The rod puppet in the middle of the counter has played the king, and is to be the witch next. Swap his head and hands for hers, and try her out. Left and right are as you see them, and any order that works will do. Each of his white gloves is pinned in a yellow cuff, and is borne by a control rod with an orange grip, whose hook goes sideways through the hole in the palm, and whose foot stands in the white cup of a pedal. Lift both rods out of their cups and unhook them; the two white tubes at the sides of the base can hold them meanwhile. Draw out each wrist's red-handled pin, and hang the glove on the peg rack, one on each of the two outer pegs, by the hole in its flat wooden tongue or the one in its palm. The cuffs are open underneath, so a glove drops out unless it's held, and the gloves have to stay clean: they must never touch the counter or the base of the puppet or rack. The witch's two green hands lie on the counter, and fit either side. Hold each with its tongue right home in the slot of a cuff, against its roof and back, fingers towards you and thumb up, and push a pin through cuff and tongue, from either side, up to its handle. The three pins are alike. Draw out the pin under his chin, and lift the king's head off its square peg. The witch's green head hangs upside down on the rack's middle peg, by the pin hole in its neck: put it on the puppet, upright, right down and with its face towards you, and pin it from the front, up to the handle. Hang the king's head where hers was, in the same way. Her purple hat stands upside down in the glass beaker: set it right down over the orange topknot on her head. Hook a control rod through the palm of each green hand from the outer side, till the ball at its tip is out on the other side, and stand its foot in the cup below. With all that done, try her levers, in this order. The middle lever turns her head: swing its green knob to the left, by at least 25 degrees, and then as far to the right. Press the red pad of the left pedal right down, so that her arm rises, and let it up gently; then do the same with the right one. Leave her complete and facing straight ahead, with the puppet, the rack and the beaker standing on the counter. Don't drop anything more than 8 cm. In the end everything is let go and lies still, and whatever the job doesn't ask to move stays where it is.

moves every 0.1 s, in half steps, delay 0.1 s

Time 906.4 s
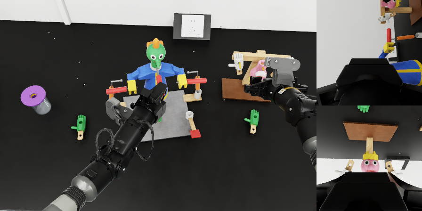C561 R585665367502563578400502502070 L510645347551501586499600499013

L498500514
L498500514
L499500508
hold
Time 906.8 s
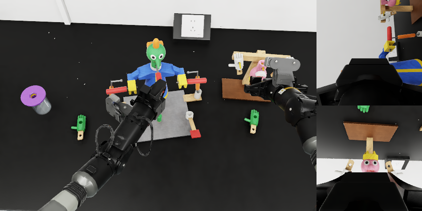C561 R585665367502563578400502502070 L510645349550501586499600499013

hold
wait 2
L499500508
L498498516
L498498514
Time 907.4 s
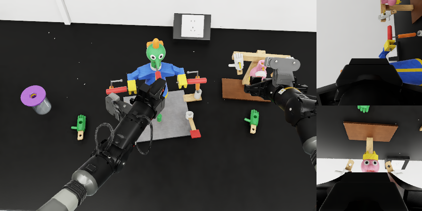C561 R585665367502563578400502502070 L510645350551501586499600499013

L499500512
L500498514
L498498514
L498498514
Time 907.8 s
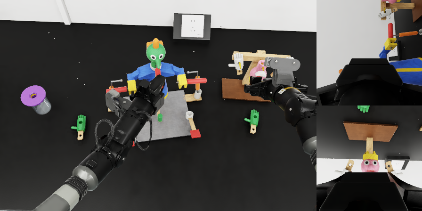C561 R585665367502563578400502502070 L509645353550501586499600499013

L498498516
L498496514
L497498508
L498498504
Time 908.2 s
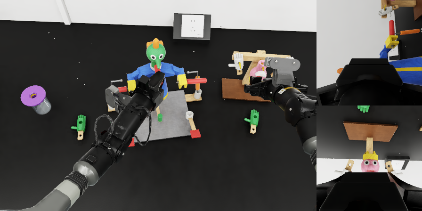C561 R585665367502563578400502502070 L509645356550501586499600499013

hold
hold
L500498502500500498517
L500498502500500498517
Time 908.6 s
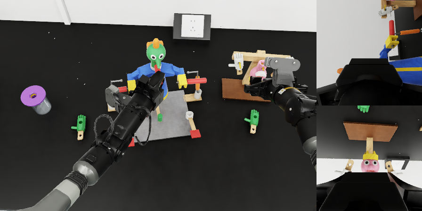C561 R585665367502563578400502502070 L509645356551501586499600499015

L500498500502500498513
hold
hold
hold
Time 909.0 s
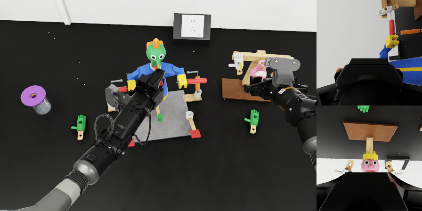C561 R585665367502563578400502502070 L509645356550501586500600499029

hold
R492524483489504505466 L490498483
R484550466477506509466 L482500468
R482552466475506509480 L483498470
R483560454468508505500 L478492464
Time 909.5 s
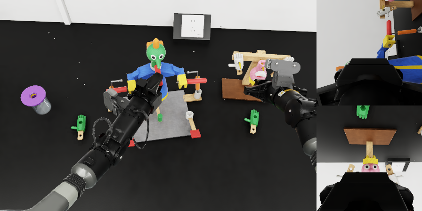C561 R586668364503566575400499505038 L507647353551502586500600498029

R480562442464508504500 L475490458
R483550452470506503500 L480492468
R486548449470508501500 L467512475501498512540
R492548447470510501500 L451534477501496524540
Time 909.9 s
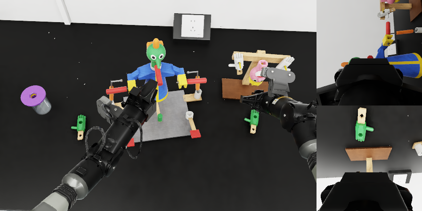C561 R584675357504577563401496511037 L504646347551501586499600499043

R494548444470512501500 L445546478501496528540
R497554438466514500500 L434548487504494534523
R501558432463516496500 L429544492506492536510
R501554437467512496500 L439534495507494531500
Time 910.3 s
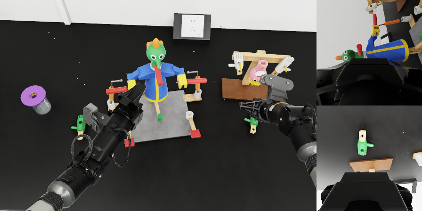C561 R583680350507584554402496519037 L494652344548508588485599499084

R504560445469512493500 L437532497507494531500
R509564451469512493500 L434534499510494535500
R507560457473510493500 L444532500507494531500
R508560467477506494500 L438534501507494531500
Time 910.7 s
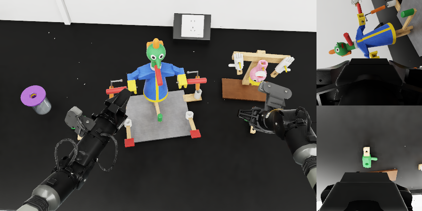C561 R584684343511589544404499526037 L483656343543512589467594503084

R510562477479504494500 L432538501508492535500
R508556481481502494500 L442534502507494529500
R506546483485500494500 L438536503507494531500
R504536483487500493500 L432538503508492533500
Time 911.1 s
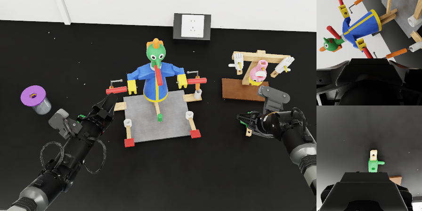C561 R585689342512591540404500529037 L472660343538515591452587506084

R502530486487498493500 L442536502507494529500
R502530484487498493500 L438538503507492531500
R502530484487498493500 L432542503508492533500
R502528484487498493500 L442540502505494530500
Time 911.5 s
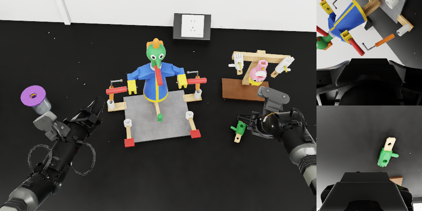C561 R585690342513591540404500530037 L461663344532515594437577509084

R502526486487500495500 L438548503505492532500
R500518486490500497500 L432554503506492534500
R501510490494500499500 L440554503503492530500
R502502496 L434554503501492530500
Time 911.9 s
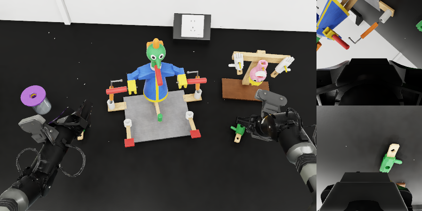C561 R585693340514592536404504529037 L450666344526514596425565511084

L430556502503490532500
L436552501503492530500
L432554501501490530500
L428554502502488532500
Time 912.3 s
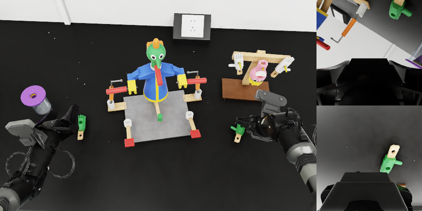C561 R585693340514593535404504529037 L439671344519514597414551510084

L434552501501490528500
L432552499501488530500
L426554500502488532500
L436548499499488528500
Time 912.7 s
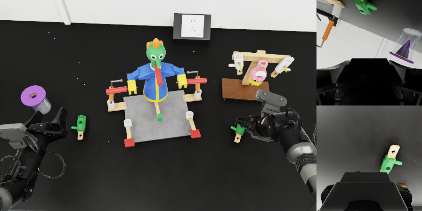C561 R585693340515593535404504529037 L428676344512513598406535507084

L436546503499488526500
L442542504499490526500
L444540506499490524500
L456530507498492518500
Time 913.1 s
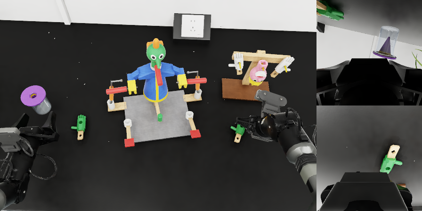C561 R585693340515593535404504529037 L416681344504513599402518501084

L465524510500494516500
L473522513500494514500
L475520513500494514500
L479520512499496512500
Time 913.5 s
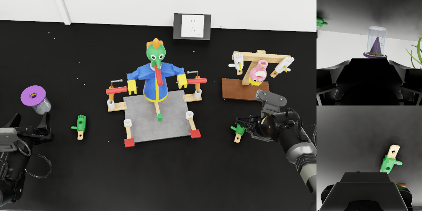C561 R585693340515593535404504529037 L412683346501513599400509500084

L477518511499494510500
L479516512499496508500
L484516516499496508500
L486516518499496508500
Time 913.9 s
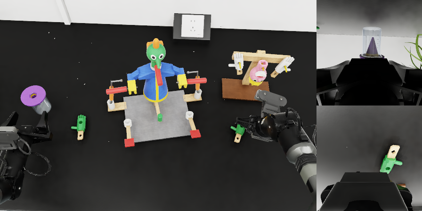C561 R585693340515593535404504529037 L410683347499512599400502499084

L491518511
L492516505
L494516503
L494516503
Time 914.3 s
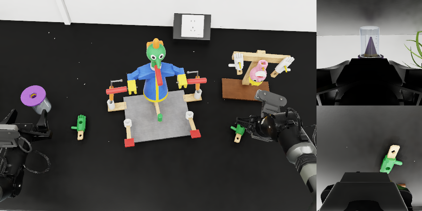C561 R585693340515593535404504529037 L409683349499511599400498499084

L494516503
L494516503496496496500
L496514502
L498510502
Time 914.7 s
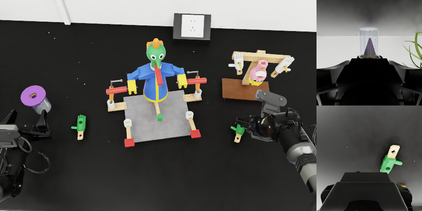C561 R585693340515593535404504529037 L408684349498512599400499498084

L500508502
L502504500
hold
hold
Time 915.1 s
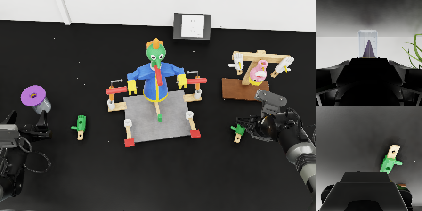C561 R585693340515593535404504529037 L408685349497513599400499498084

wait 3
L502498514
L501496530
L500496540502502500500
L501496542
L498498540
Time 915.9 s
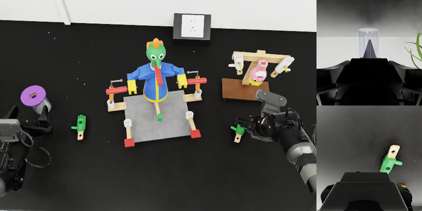C561 R585693340515593535404504529037 L408685354498512599400499498084

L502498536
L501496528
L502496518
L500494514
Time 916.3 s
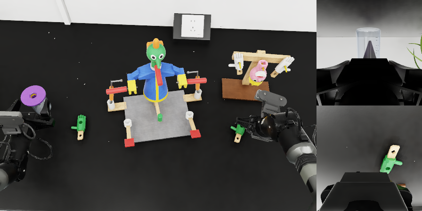C561 R585693340515593535404504529037 L408686359498513599400499498084

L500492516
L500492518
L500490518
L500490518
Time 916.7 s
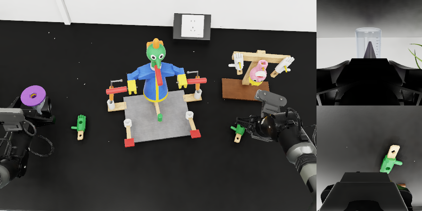C561 R585693340515593535404504529037 L408686362498513599400499498084

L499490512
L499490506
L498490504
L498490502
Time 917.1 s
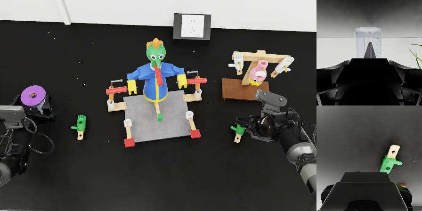C561 R585693340515593535404504529037 L408686363498513599400499498084

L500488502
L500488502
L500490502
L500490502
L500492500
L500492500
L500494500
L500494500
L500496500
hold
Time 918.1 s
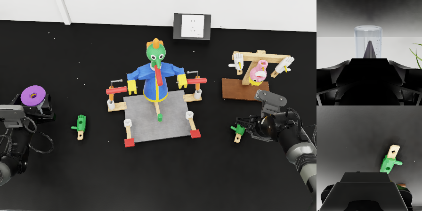C561 R585693340515593535404504529037 L408686364498513599400499498084

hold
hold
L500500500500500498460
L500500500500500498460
